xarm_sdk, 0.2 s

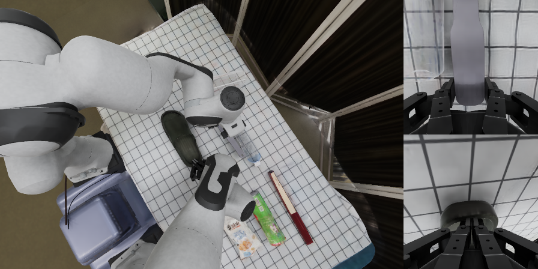R 359 -1 31, -21 62 -76, -97 -7 22, 1. L 537 100 42, 0 4 -100, -100 -1 0, 35. Camera 379 -25 861, 8 14 -99, 87 -50 0
right.set_servo_cartesian([359.2, -1.2, 31.1, 164.1, 38.1, -96.0])
right.set_gripper_position(12)
left.set_servo_cartesian([537.1, 99.7, 42.2, -179.9, 2.1, -89.6])
left.set_gripper_position(352)

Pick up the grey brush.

right.set_servo_cartesian([360.6, -1.6, 23.3, 164.0, 38.1, -96.1])
right.set_gripper_position(0)
left.set_servo_cartesian([514.1, 127.9, 91.0, -180.4, -1.7, -96.2])
left.set_gripper_position(2)
